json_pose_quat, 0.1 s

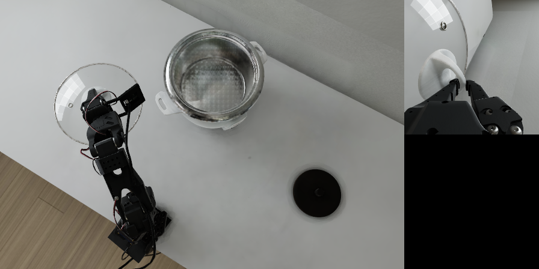R 131 224 231, 44 78 -45, 19 41 89, 6. Camera 65 -112 891, 19 15 -97, 61 -79 0
{"arm": {"position": [0.131, 0.224, 0.231], "rotation": [0.143, 0.199, 0.829, 0.503], "gripper": 0.006}}

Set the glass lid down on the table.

{"arm": {"position": [0.121, 0.228, 0.196], "rotation": [0.132, 0.183, 0.833, 0.504], "gripper": 0.000}}
